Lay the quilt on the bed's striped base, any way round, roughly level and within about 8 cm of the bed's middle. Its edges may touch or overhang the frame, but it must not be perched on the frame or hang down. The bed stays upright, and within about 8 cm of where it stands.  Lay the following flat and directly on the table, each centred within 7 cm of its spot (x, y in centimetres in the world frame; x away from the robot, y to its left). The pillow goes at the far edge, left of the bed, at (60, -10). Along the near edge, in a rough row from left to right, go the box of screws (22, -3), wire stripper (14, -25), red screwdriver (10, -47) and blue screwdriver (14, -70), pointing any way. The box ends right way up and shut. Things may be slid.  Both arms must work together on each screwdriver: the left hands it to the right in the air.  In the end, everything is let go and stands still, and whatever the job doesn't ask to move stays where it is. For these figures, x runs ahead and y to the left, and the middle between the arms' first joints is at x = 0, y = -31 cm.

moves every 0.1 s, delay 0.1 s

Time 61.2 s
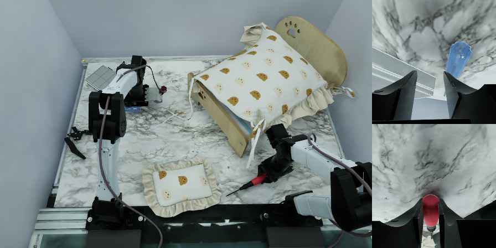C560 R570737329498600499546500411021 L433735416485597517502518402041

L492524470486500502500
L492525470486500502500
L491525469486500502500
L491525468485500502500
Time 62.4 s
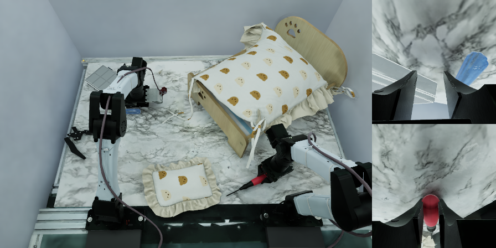C560 R570737329498600499546500411021 L433737417485597519501520402041

L498504487494500501500
L498504486494500501500
L498504486494500501500
L498504486494500501500
L498497485493500501500
L497489485493500501500
L497475482492500500500
L497464477490500500500
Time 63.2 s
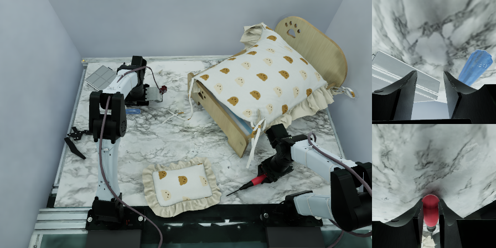C560 R570737329498600499546500411021 L433735418486597521502521402041

L496469465486501500500
L495477458483501499500
L494485454482501499500
L494487458484501499500
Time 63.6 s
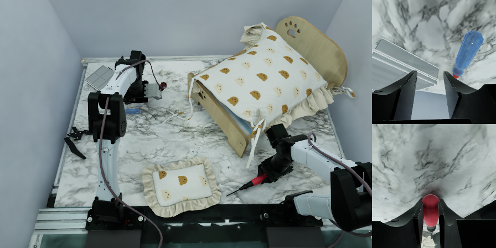C560 R570738329498600499546500411021 L433729416486598515501516401041

L494486464487501499500
L494486467489501499500
L494486468489501499500
L493488467489500499500
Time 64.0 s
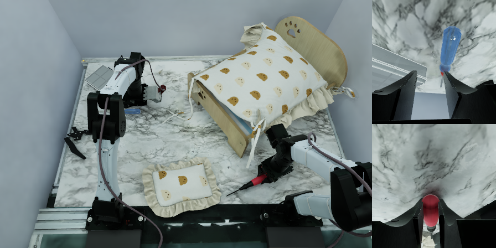C560 R570738329498600499546500411021 L433728411487599508500508400041

L493491467489500499500
L493492467489500499500
L494492467488501499500
L494492469489501500500
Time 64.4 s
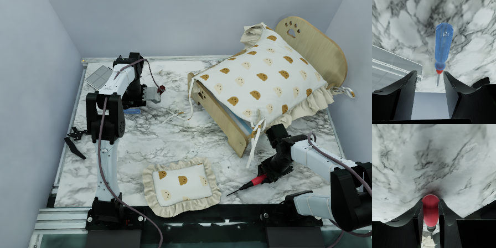C560 R570738329498600499546500411021 L433728409488599506500506400041

L495491471490501500500
L495491474491500500500
L495491474491500500500
L495491475492500500500
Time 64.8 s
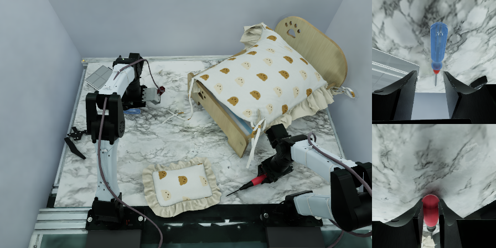C560 R570738329498600499546500411021 L433728408488599504500504400041

L495491475492500500500
L495491476492500500500
L495491476492500500500
L495491476492500500500
L495491476492500500500
L495491476492500500500
L495492478493500500500
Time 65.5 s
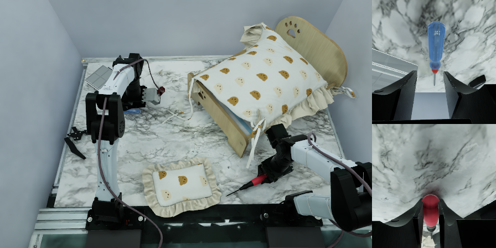C560 R570738329498600499546500411021 L432728407488599502500502400041

L496494482494500500500
L498498487495500500500
L500502491496500500500
L500503492496500500500
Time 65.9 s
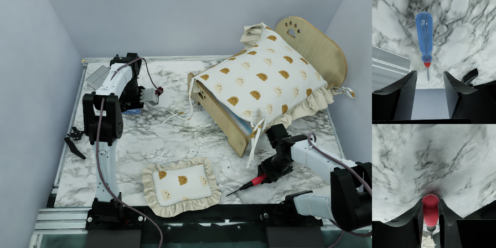C560 R570738329498600499546500411021 L431725403488599500500500400041

L500503493496500500500
L500503493496500500500
L500503493497500500500
L500503494
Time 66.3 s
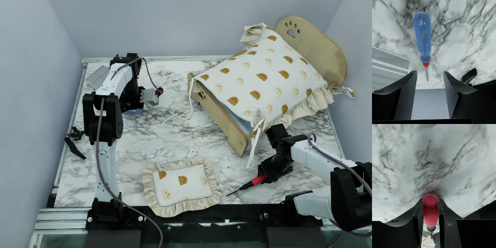C560 R570738329498600499546500411021 L431725403488599499500499400041

L500503494
L500503495
L500502496
L500502496
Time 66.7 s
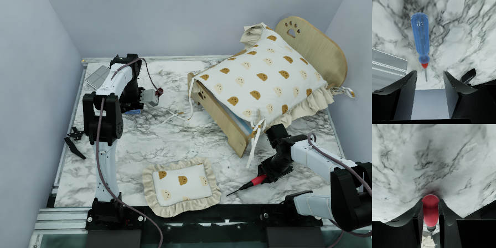C560 R570738329498600499546500411021 L431726402488599498500498400041

L500501496
L500504497498500500520
L499507497498500500520
L499510497498500500515
L499513497
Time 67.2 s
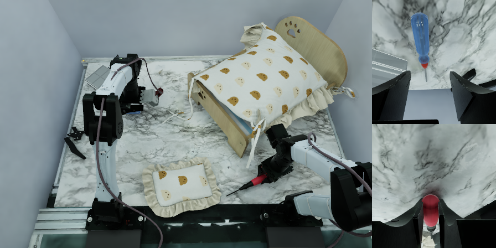C560 R570738329498600499546500411021 L431726402488599498500498400061

L499515498
L499515500
L499516501
L498517501
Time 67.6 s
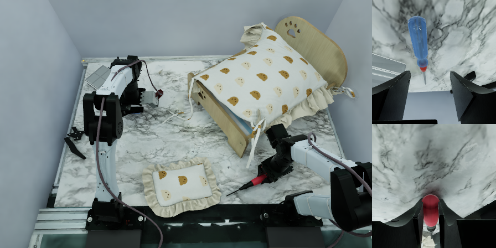C560 R570738329498600499546500411021 L431728402488599498500498400061

L498519499
L498520499
L499521499497501500500
L499521499
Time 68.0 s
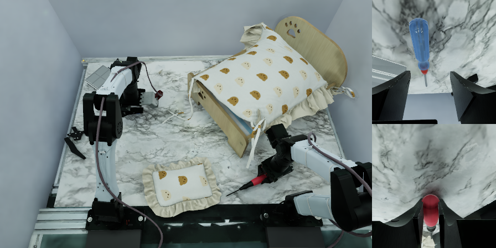C560 R570738329498600499546500411021 L431730402488599499500499400061

L499521499497501500500
L499524497496501500500
L499525497496501500500
L499527496496500500500
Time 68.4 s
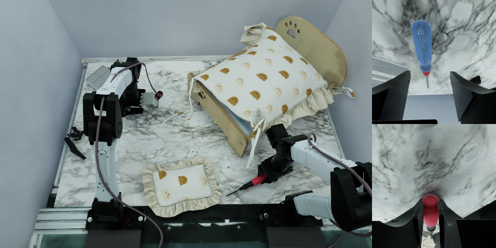C560 R570738329498600499546500411021 L430731403488599500499500400061

L500528496496500500500
L500529496496500500500
L500529496496500500500
L500530496496500500500
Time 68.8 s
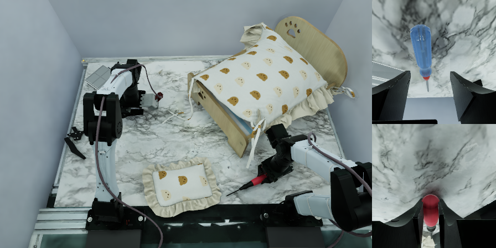C560 R570738329498600499546500411021 L430733403488599501499501400061

L500531496495500500500
L500532496495500500500
L499532496495500501500
L499531494495500501500
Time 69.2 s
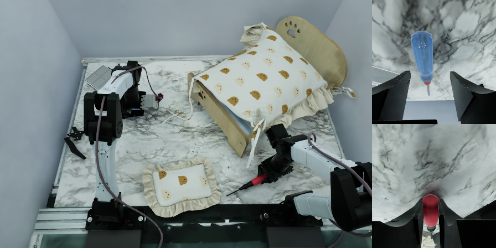C560 R570738329498600499546500411021 L430735404489599502499502400061

L499528494495500501500
L499525494495500501500
L499523495495500501500
L499522494494500501500
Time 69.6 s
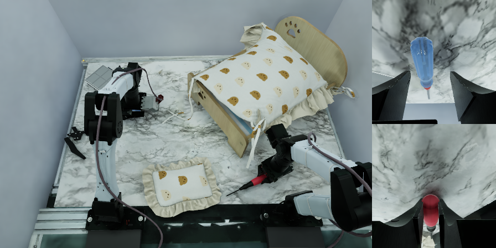C560 R570738329498600499546500411021 L430737404489599502499502400061

L499522493494500501500
L499522493494500501500
L499521493494500501500
L499521494494500501500
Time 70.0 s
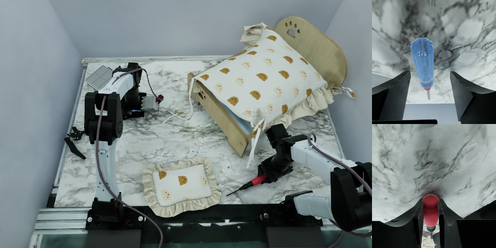C560 R570738329498600499546500411021 L430738404489599502499502400061

L499521494494500501500
L499521493494500501500
L499521494495500501500
L499520494495500501500
L499520494495500501500
L499520494495500501500
L499520494495500501500
L499520494495500501500
L499518494495500501500
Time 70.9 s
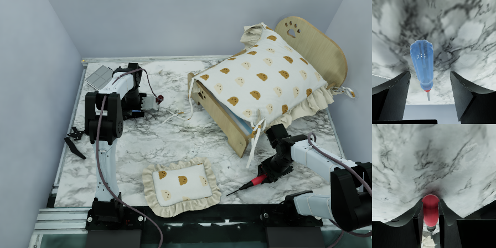C560 R570738329498600499546500411021 L430738404489599501499501400061

L500500500500500500500
hold
L500499500
hold
L501498500
L501497500
L501497500
R500500500500500500526 L501497500500500500460
R500500500500500500526 L501497500500500500460
R500500500500500500524 L501497500500500500460
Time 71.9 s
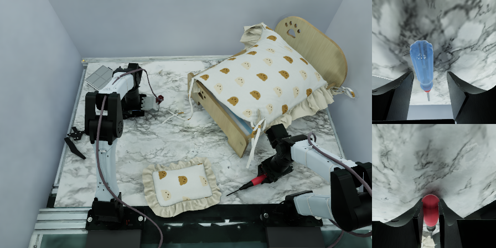C560 R570738329498600499546500411033 L430738404488599501499501400037

L501497500500500500476
L501497500500500500479
L501497500500500500479
L501497500500500500479
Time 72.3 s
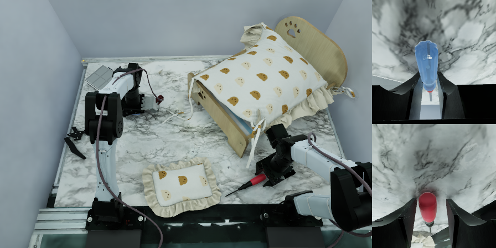C560 R570738329498600499546500411046 L430738404488599501499501400021

L501497500
L501497500
R500491501 L501497501
R500482500 L501497501
R499467501500499501500 L501497502
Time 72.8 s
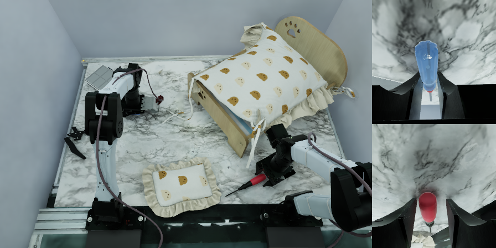C560 R570737329498600500546501411046 L430738403488599500499500400021

R498455502501498502500 L501497502
R498454501 L501497502
R494455498501495505500 L501491502
R491457495502492507500 L501484502
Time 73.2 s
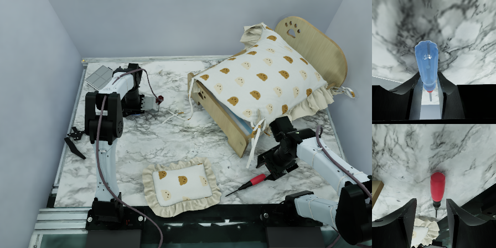C560 R568725332495600505546507411046 L430738403488599500499500400021

R489459496504490509500 L501480502
R484457500508487512500 L504464501501499499490
R480456503510485514500 L507450498501498498490
R477456506512483516500 L521442487499493492490
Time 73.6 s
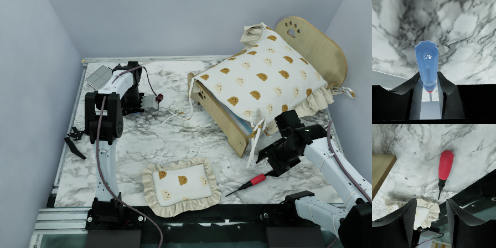C560 R565714332486598511552517416046 L431734403488599499499499400021

R475456509514482517500 L534441475498487487490
R476460510514483517500 L543451465496484484490
R477463511513484516500 L549462462495483482490
R480467512512486514500 L544473467495485484490
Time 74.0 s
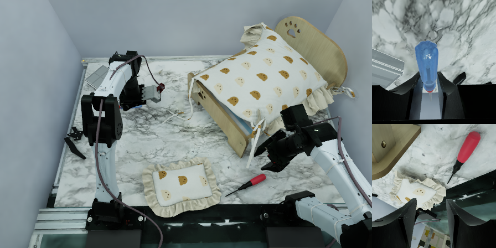C560 R559703334470593519559534427046 L437720399498600498508498400021

R480466515514486515500 L542480468494484484490
R479465518515486515500 L541483467494483484490
R480467519515487514500 L538485469494484485490
R478465522516486515500 L541483468494484484490
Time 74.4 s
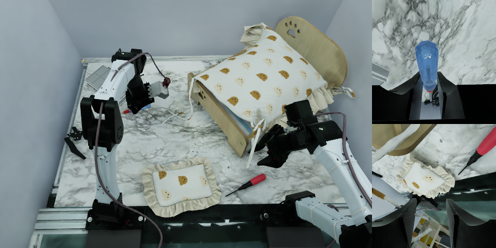C560 R553694336455586523562549439046 L450715390514599494521491403021

R477464524517486515500 L544480470494484483490
R479467523516487514500 L540483472494485484490
R478465524517487515500 L542481472493485483490
R477463525518486516500 L543480471492484482490
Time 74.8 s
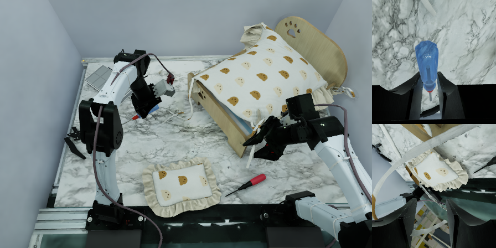C560 R549688339444579526562560449046 L459711384525596492530484406021

R479466524517487515500 L539482475493486483490
R479464526518486515500 L542479475493486482490
R479462526519485516500 L544477476493485481490
R481464524518487515500 L541479481494486483490
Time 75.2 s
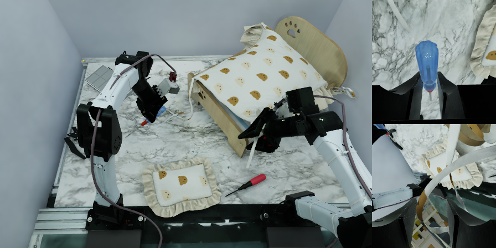C560 R543682344433569526559571462046 L468707377538592490539474412021

R481463525519486516500 L543476481493486482490
R481461525520485517500 L545474481492486481490
R483464523519486515500 L539478483492488482490
R482461525521485516500 L543473481491487480490
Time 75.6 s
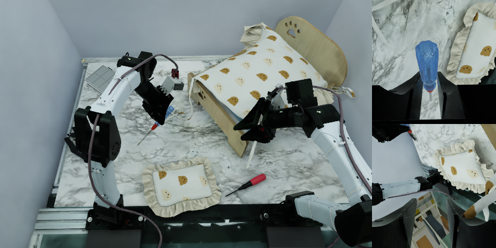C560 R539675349422558525552581475046 L478701372551585489545463419021

R481459525522483518500 L546469481490486478490
R479455527523481520500 L550463479488485476490
R479453528524480521500 L552458478487485474490
R481456525524481520500 L550455480486486474490
